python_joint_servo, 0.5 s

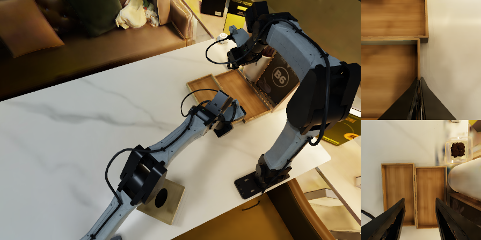R joints -13 101 93 -59 -5 -13, 406 -393 174, 39 -1 -92, 1 -100 1, 54. L joints -65 155 140 -39 14 19, 240 -295 20, 2 -60 -80, -100 -3 -1, 5. Camera -10 19 710, 44 -19 -88, -39 -92 0
right.servo_j([-0.235, 1.769, 1.621, -1.034, -0.086, -0.236])
right.gripper.move(0.054)
left.servo_j([-1.129, 2.711, 2.441, -0.687, 0.241, 0.338])
left.gripper.move(0.005)

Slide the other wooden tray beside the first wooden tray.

left.servo_j([-1.147, 2.717, 2.506, -0.769, 0.271, 0.346])
left.gripper.move(0.000)
